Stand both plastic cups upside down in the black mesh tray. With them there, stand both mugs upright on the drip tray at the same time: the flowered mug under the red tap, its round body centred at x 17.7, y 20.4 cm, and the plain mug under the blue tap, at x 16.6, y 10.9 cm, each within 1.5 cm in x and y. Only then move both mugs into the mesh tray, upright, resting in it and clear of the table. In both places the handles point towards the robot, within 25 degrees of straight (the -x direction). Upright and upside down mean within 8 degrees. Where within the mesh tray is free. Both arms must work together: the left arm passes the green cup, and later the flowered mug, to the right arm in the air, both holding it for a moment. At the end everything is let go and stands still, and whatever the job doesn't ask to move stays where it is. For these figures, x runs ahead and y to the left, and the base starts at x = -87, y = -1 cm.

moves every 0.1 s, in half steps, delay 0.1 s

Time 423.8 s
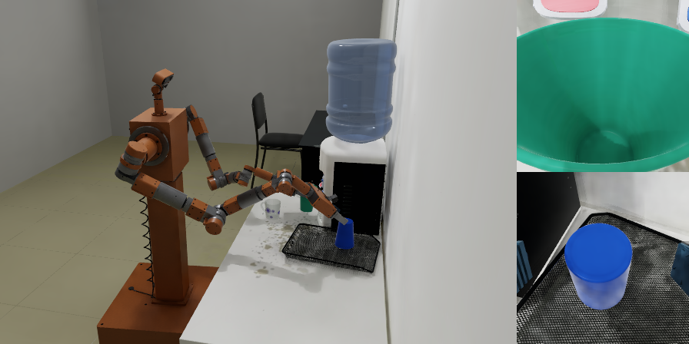C520 R582697660576564511514501401088e460693658 L558700730593535491492497400074e458710799 E500530

L493492495505502491500e481512496
Le483508492
L498504500
hold
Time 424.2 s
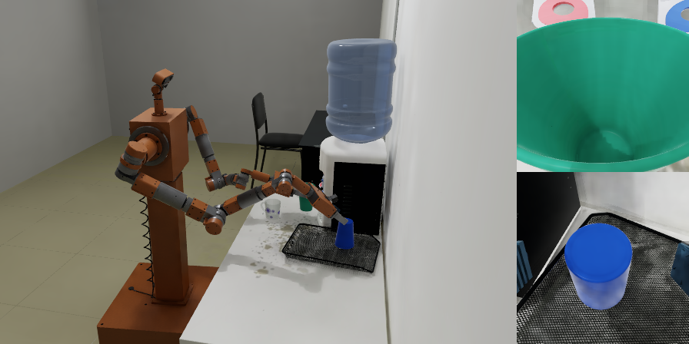C520 R582697660576564511514501401088e460693658 L557700729595531491490500400074e456712799 E500530

hold
L500500498496500500500e498502502
L493500491484502502500e494506503
L484498482470502504500e489510505
L479494476457502507500e484512504
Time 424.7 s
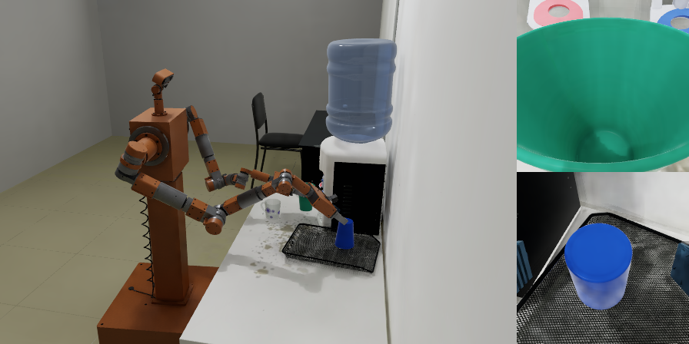C520 R582697660576564511514501401088e460693658 L555699727594531486490488401074e455713799 E500530

L472490471445502511500e478516505
L466488468437502514500e474518505
L462482466431502516500e473520507
L460476471428502519500e471520508
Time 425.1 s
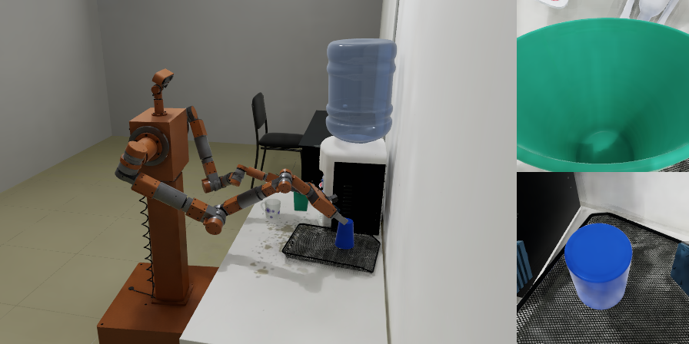C520 R582697660576564511514501401088e460693658 L548696719591529470491443418074e450716800 E500530

L458470473426504521500e467522508
L457468477426502521500e467520508
L458464485430502523500e469518508
L462464488438504522500e473516507
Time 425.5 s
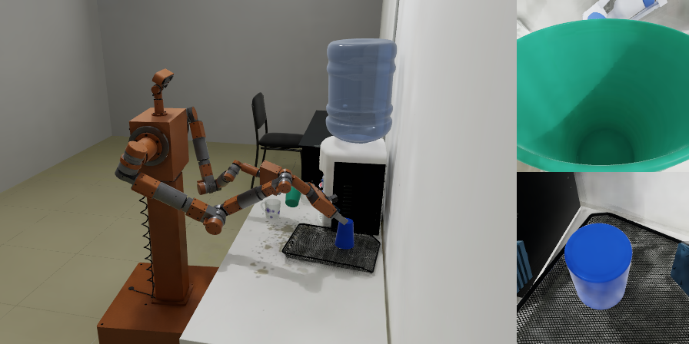C520 R582697660576564511514501401088e460693658 L539688714585522453503408462074e444720802 E500530

L467466492444504521500e477514507
L473472497454504518500e478512505
L482476500467502512500e484508504
L488488499481500508500e492504501
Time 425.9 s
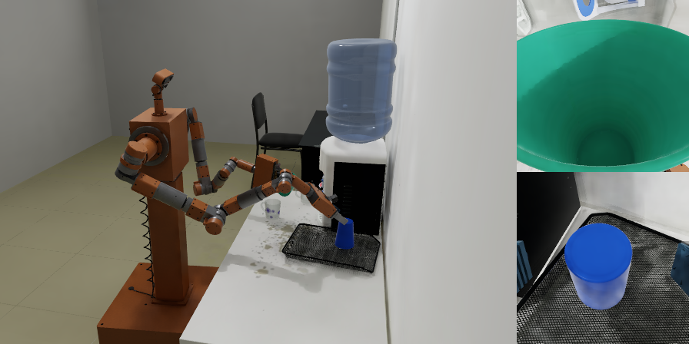C520 R582697660576564511514501401088e460693658 L533681713582515444515401496074e439723803 E500530

L496496500492500503500e496502500
hold
hold
hold
